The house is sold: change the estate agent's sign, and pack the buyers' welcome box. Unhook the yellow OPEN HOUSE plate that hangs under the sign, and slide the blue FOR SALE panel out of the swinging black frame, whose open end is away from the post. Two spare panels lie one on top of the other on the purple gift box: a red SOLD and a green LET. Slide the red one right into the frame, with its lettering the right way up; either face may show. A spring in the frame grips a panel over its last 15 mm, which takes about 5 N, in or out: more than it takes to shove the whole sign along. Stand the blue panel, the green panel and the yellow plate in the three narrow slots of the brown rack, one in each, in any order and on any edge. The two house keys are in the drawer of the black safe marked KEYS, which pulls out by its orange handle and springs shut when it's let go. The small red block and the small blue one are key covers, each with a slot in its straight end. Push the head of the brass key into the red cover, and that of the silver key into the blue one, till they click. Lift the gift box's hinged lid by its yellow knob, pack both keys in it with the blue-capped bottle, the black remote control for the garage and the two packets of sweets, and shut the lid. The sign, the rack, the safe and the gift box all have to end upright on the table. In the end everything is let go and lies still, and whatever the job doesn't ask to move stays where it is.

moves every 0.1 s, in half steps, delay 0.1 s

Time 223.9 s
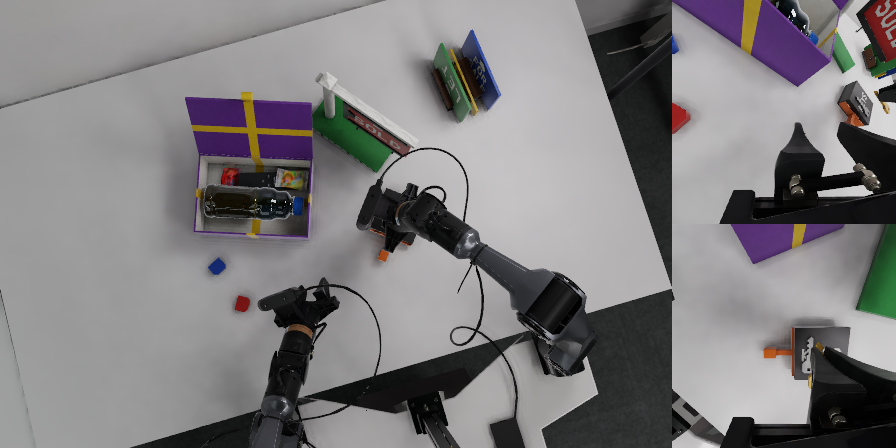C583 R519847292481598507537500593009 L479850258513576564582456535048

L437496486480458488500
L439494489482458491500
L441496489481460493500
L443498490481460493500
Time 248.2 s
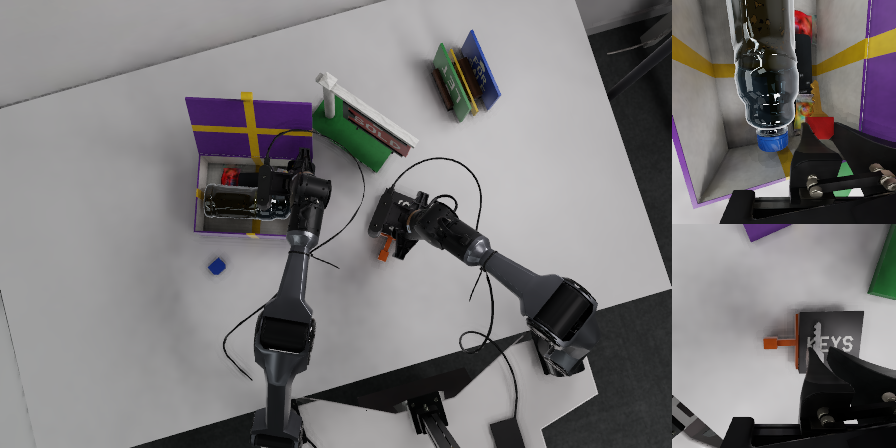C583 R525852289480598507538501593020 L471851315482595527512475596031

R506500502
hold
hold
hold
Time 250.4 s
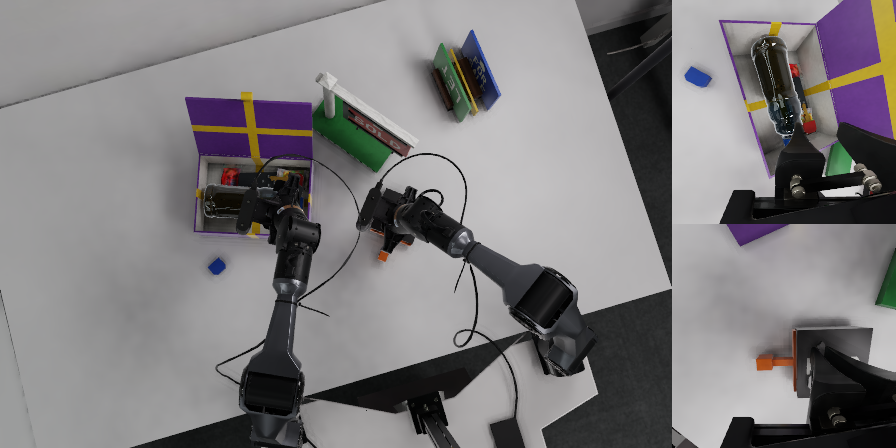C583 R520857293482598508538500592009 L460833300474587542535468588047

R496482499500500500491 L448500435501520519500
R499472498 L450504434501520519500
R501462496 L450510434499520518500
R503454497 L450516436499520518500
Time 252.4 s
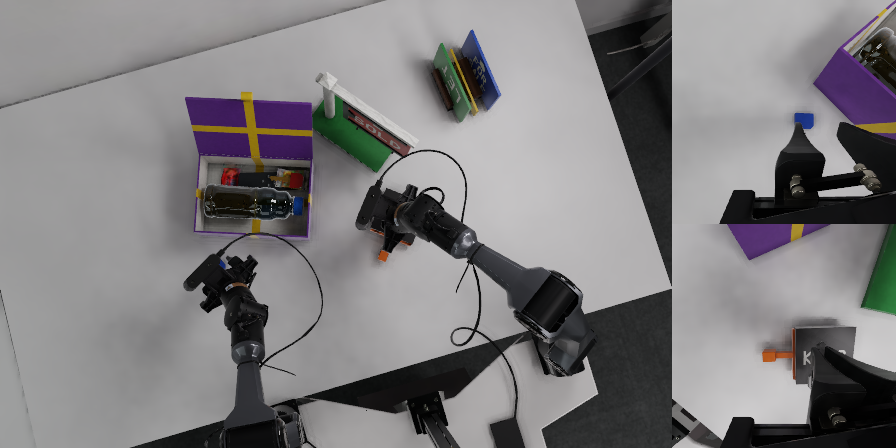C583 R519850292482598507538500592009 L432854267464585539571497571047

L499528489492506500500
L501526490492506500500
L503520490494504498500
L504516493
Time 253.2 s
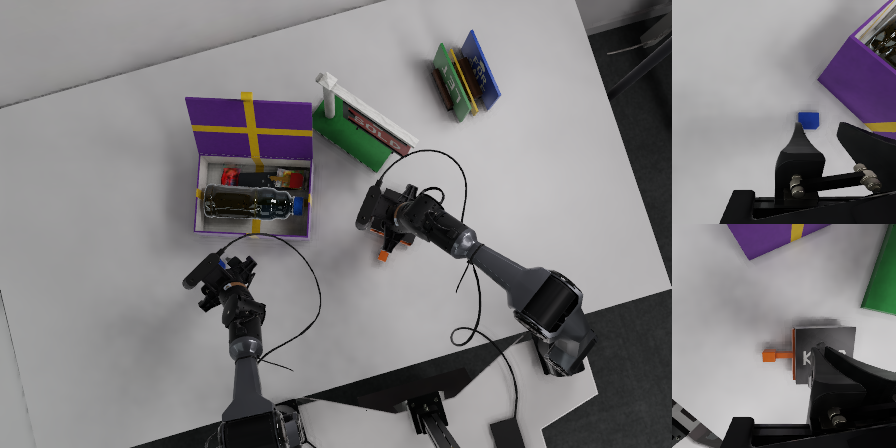C583 R519850292482598507538500592009 L431857267465586537572499569047

L504510495
L501506496
hold
hold
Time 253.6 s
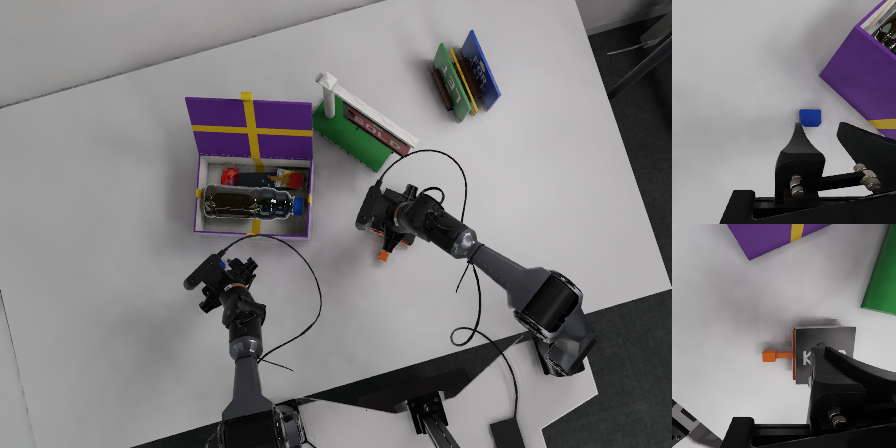C583 R519850292482598507538500592009 L432858266466587536573500568047

hold
hold
L497512503
L492522506
L490526506
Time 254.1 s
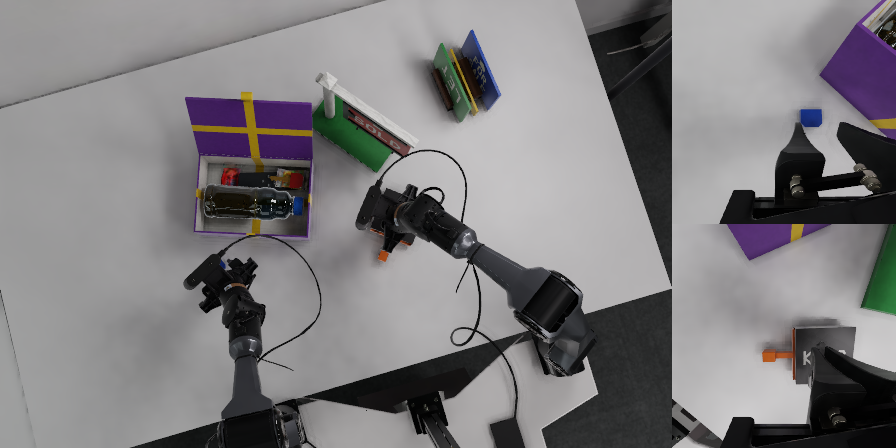C583 R519850292482598507538500592009 L431859266466587536573500568047

L492518506
L492514506
L494512507
L491514508
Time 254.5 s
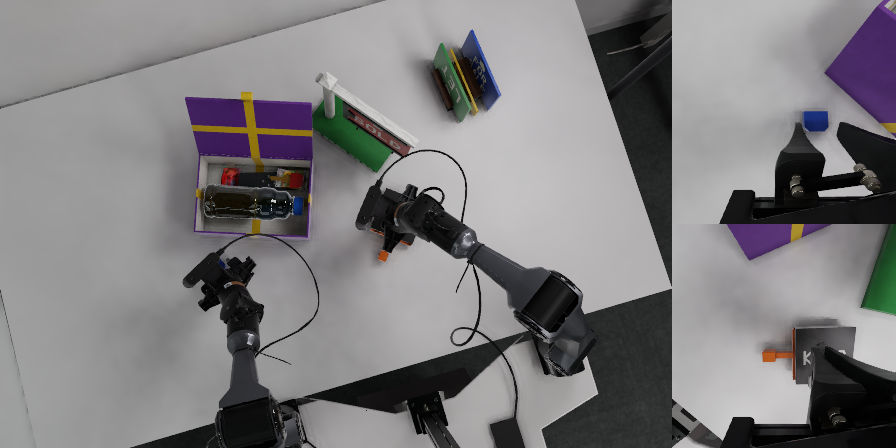C583 R519850292482598507538500592009 L430863267466587536573500568047

L491514508
L491512508
L494506507
L496502507502500501493
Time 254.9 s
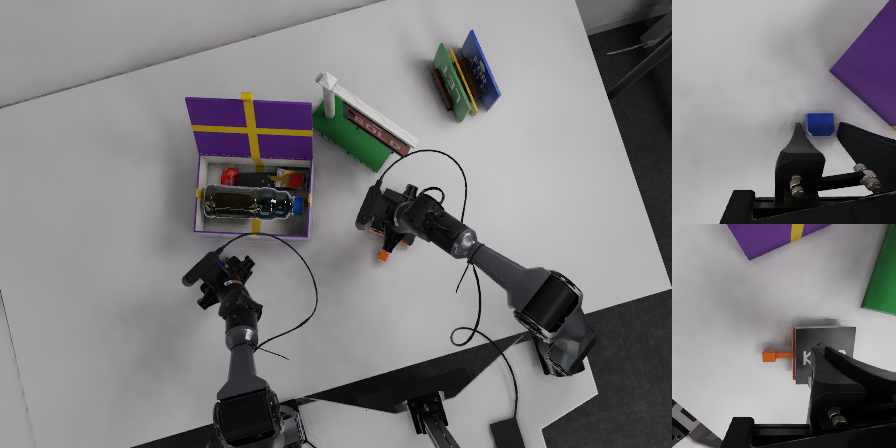C583 R519850292482598507538500592009 L429866267467587536573500568047

L498498506502500501493
L498498506
L499498504
L499498504
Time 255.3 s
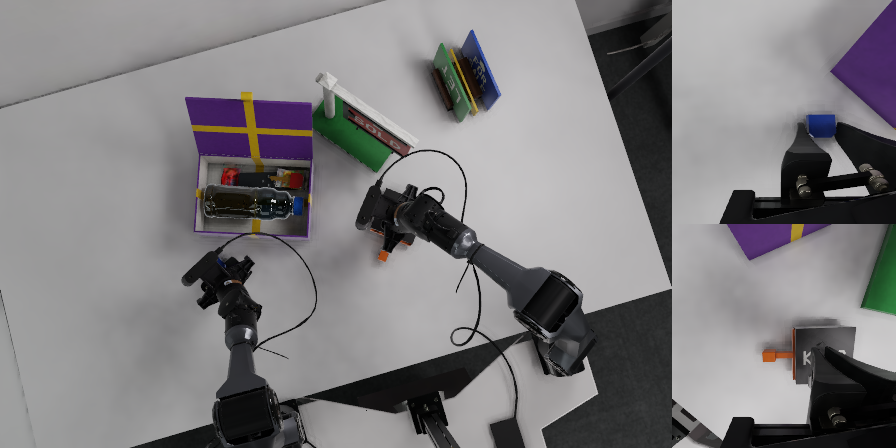C583 R519850292482598507538500592009 L429866268466587536573500568041

L499498504
L499498504502500501478
L499498502502500501478
L499498502500498500489
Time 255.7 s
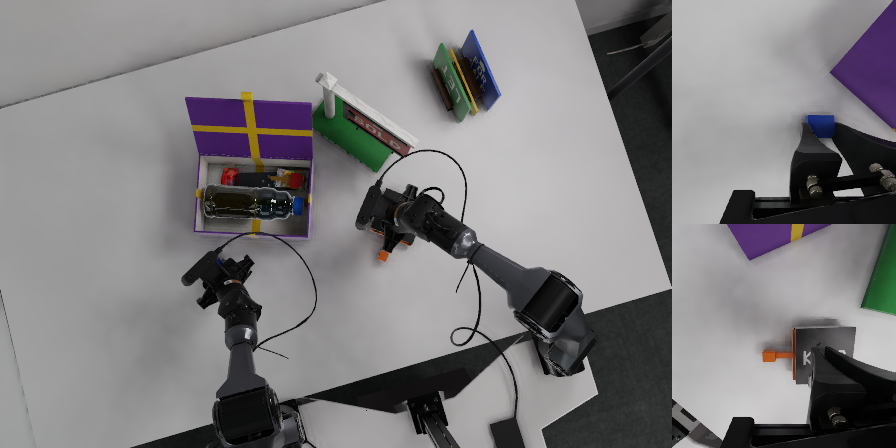C583 R519850292482598507538500592009 L429865268466587537573500568031

L500498500500500500489
L498498499500500500489
hold
hold
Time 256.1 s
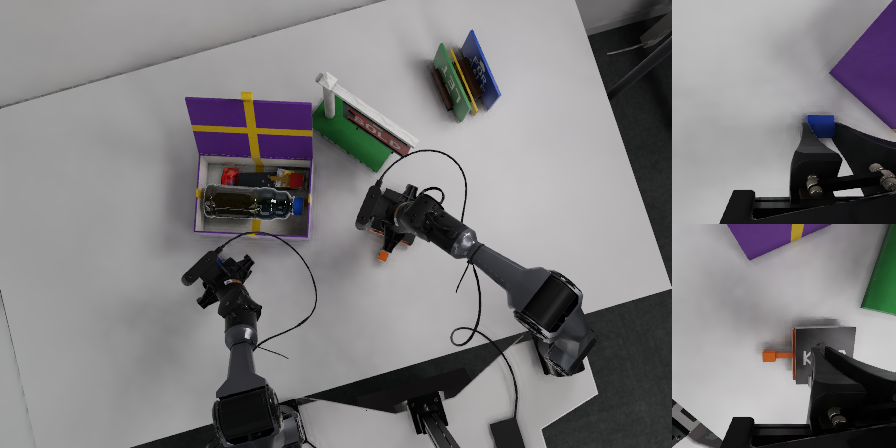C583 R519850292482598507538500592009 L429866268466587537573500568031

hold
hold
L509472498
L518444497502500499490
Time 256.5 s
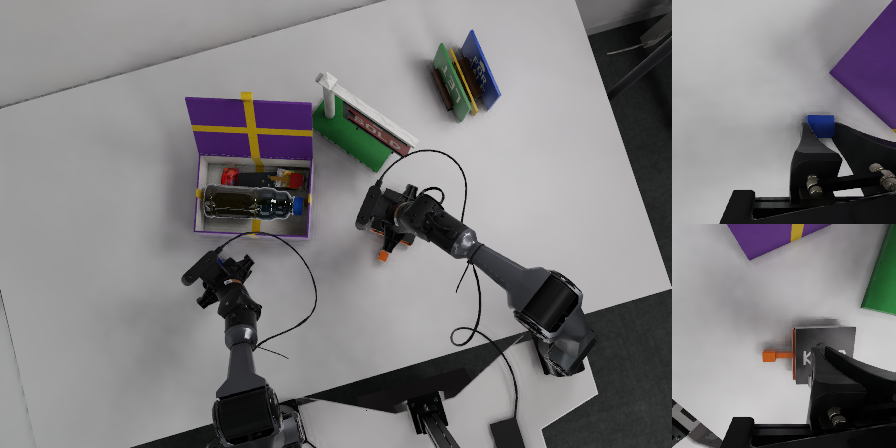C583 R519850292482598507538500592009 L429865268467587537573500568031

L538432492505502495490
L557436489509506492490
L555454489507506491490
R484482483502508513491 L565458483508508488490
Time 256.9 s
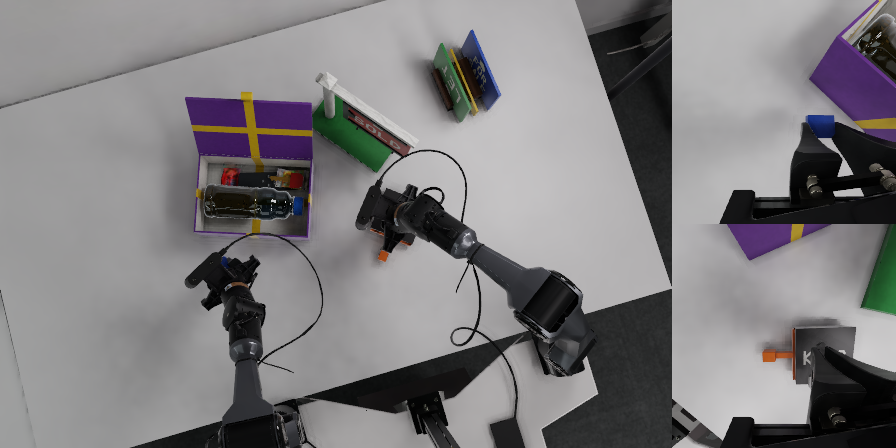C583 R519850292482598507538500592009 L436854268470586542574493567031

R469462468505518526491 L576454476508508486490
R458450457504526537491 L587446473509512482490
R454446450503530540491 L589442471510512480490
R460452451500528537491 L585446472510514480490
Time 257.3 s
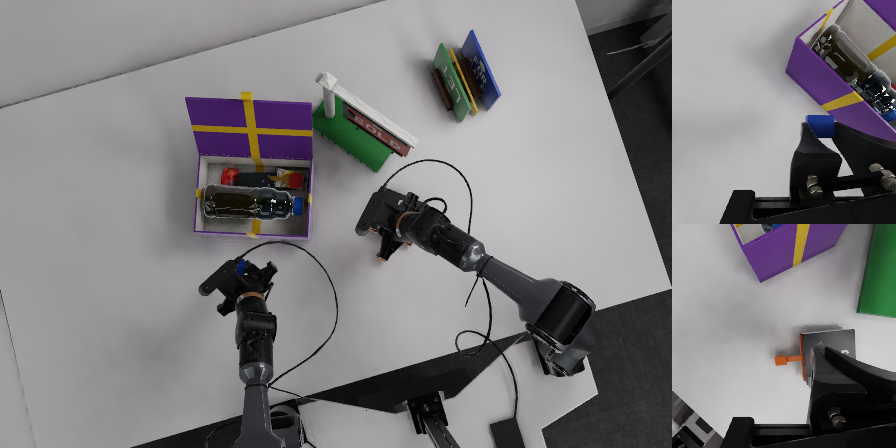C583 R514842287468594514548503588009 L448844266481584550576481562031

R467456455500528537491 L579450471510514480490
R474468466498522529491 L562464474506510485490
R478468469498520529491 L560462473507512483490
R478464469498520530491 L562458472507512481490
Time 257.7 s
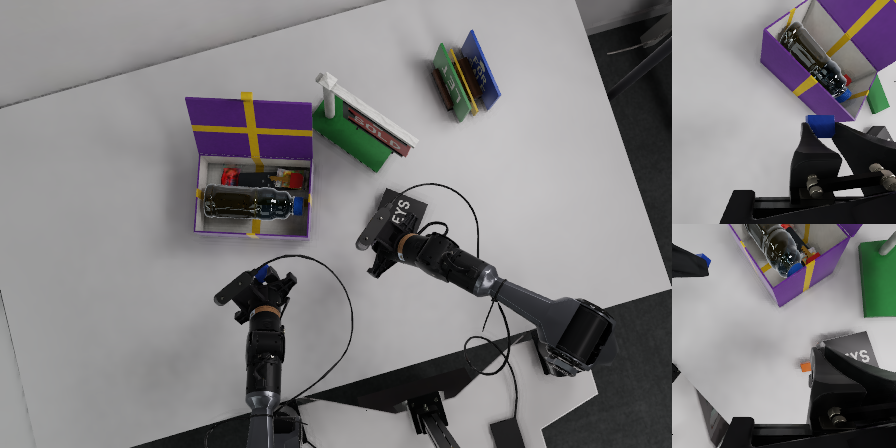C583 R510836281456588519557512581009 L458836263491582556577470556031

R483468472499518527491 L555462476506512485490
R484466475496518530491 L557458475507514483490
R485464473495518532491 L559450475509516482490
R486470477496516528491 L554452478509514482490
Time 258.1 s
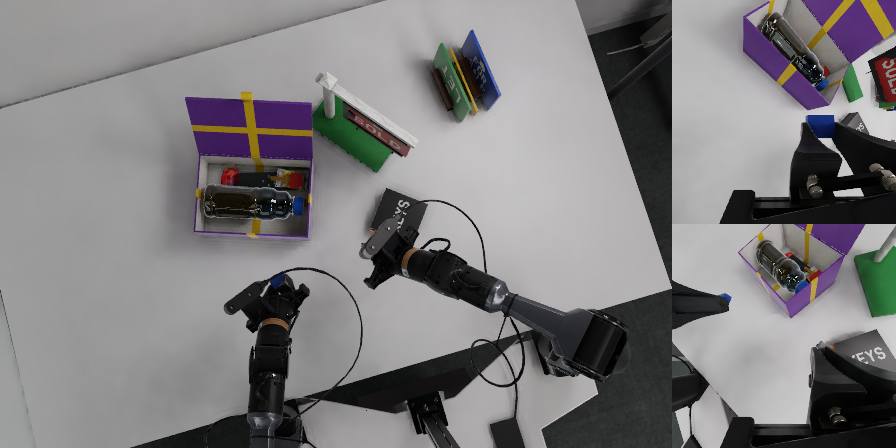C583 R507829275443579523563524574009 L468828259504579561577459549031

R486462475495516532491 L559446475512516480490
R485454471493518538491 L566440471513518477490
R488446470492518541491 L572430466514520473490
R485442471489518545491 L574426465514522473490
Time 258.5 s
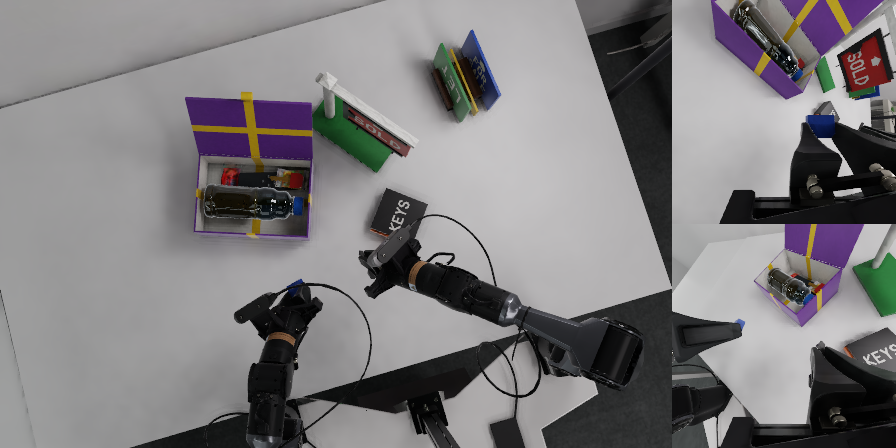C583 R505822270432568527564539566009 L478819255519573565574446539031

R489442474487514546491 L573426463514522473490
R491440474487512546491 L569426461514524473490
R494440477487510546491 L565428460515524471490
R494438476482510547491 L566426458516524471490
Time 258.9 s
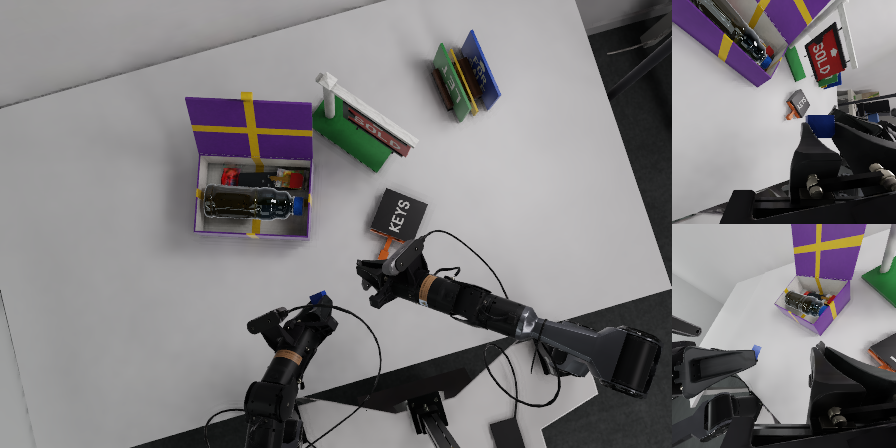C583 R504812266419551528557558558009 L489807250538563567568432525031

R496438478481508546491 L564426458516522471490
R499436481481506546491 L560424459516522473490
R503434482478502548491 L558424458513524475490
R504434480481498546491 L554424455511524476490
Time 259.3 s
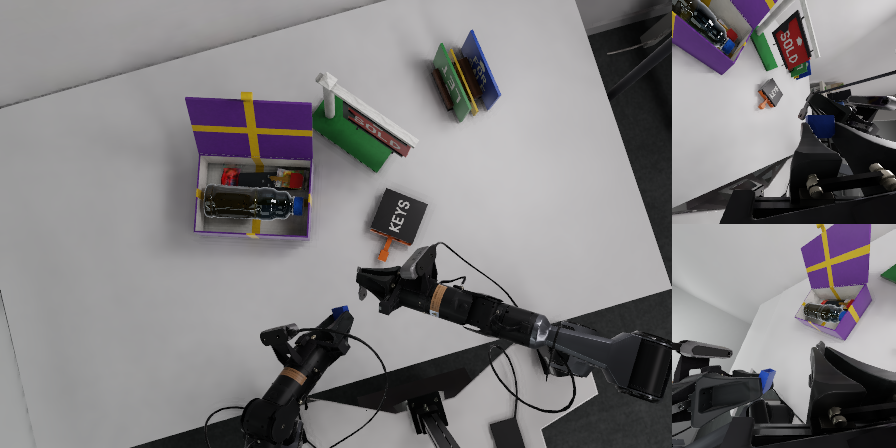C583 R503801262410532528542577548009 L499794243555549568558420511031

R508434479481494546491 L552426455511524476490
R511432484481494545491 L550426454511524476490
R515432485481494545491 L547426453510524478490
R516430486481492545491 L545426452510524478490
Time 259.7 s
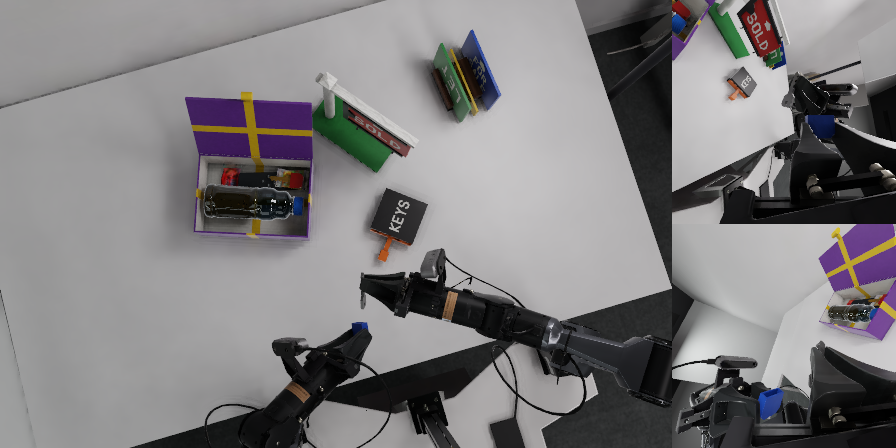C583 R504790259403512523520590538009 L506782237568537563548412500031

R516442488483492537491 L539440459512520479490
R515454492487492530491 L533452466512518479490
R512462493491494524491 L529460473514516479490
R514466496492494523491 L525464478515514477490
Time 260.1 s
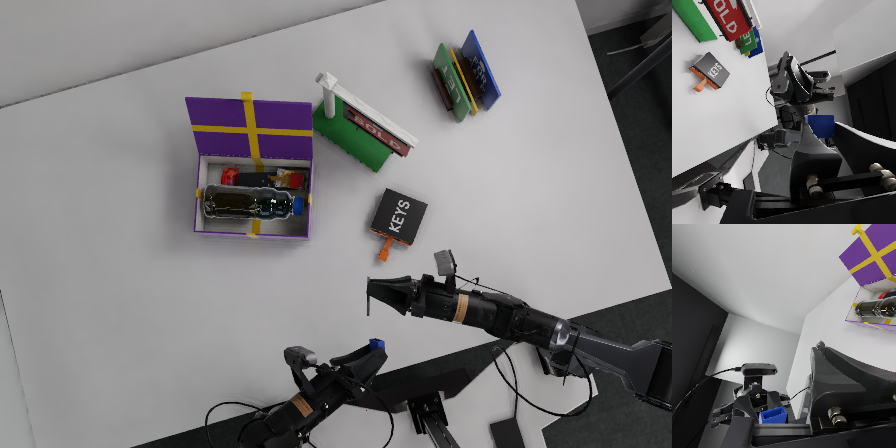C583 R507781257402496519502595530009 L512773231579524557536407489031

R519454493487492530491 L512478487505508489490
R525444493484490535491 L502488494498502499490
R521456493488492528491 L497496497496500505490
R521458493490492526491 L499502498497502503490
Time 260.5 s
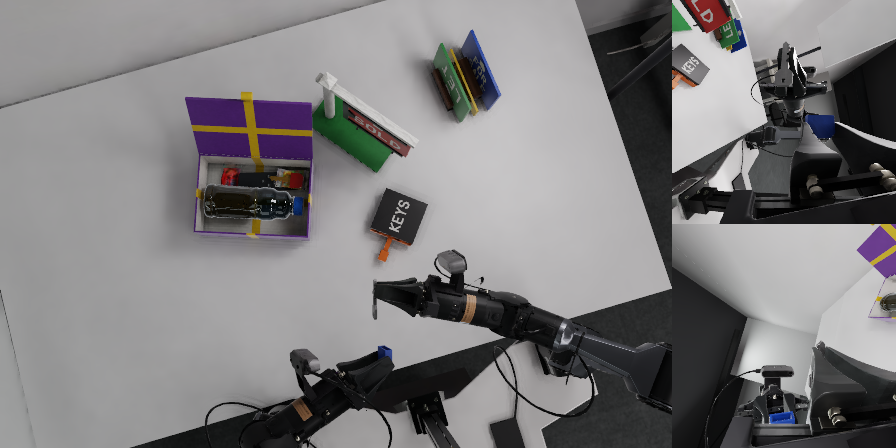C583 R509773256403481516485596522009 L513769229581519555531406486031

R520464495492492523491 L502506499499502502490
R520464495492492523491 L504506499500504500490
R518468495494492521491 L504504499501504498490
R513482498496496513491 L501506502
